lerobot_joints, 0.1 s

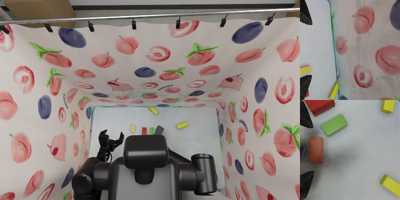R joints 0 -19 60 -99 -81 -6 -80, 218 -50 43, 22 -14 -97, -54 -84 0, 85. L joints 58 8 5 -143 5 26 -5, 269 225 222, 80 -12 -59, -15 -99 1, 95. Camera 37 -31 1448, 34 2 -94, 0 -100 -2
{"right_j1.pos": 0.3, "right_j2.pos": -18.7, "right_j3.pos": 59.9, "right_j4.pos": -98.6, "right_j5.pos": -80.9, "right_j6.pos": -5.7, "right_j7.pos": -79.8, "right_grip.pos": 90, "left_j1.pos": 57.8, "left_j2.pos": 7.7, "left_j3.pos": 5.0, "left_j4.pos": -142.6, "left_j5.pos": 5.0, "left_j6.pos": 25.8, "left_j7.pos": -5.2, "left_grip.pos": 100}

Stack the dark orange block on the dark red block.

{"right_j1.pos": 0.1, "right_j2.pos": -17.1, "right_j3.pos": 59.9, "right_j4.pos": -93.0, "right_j5.pos": -80.7, "right_j6.pos": -6.2, "right_j7.pos": -76.1, "right_grip.pos": 90, "left_j1.pos": 57.8, "left_j2.pos": 7.7, "left_j3.pos": 5.0, "left_j4.pos": -142.6, "left_j5.pos": 5.0, "left_j6.pos": 25.8, "left_j7.pos": -5.2, "left_grip.pos": 100}
